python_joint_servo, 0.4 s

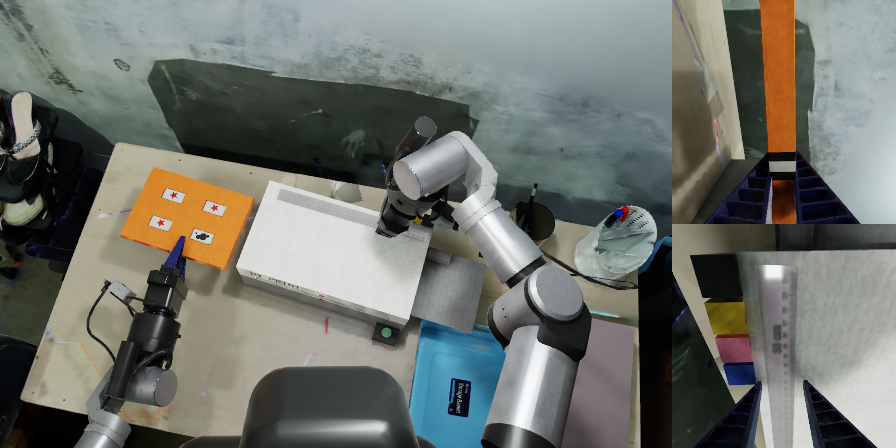R joints -77 -42 53 -61 -82 82 51, 497 -140 147, 3 14 -99, -95 31 1, 40. L joints 2 38 -23 -91 54 -25 21, 469 259 127, 99 -16 -1, 1 0 100, 18. Camera 76 -23 1221, 36 -2 -93, -2 -100 2
right.servo_j([-1.337, -0.729, 0.925, -1.062, -1.428, 1.430, 0.891])
right.gripper.move(0.040)
left.servo_j([0.033, 0.664, -0.410, -1.593, 0.950, -0.438, 0.367])
left.gripper.move(0.018)

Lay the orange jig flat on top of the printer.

right.servo_j([-1.367, -0.749, 0.915, -1.082, -1.439, 1.464, 0.908])
left.servo_j([0.034, 0.664, -0.408, -1.596, 0.951, -0.435, 0.367])
left.gripper.move(0.000)
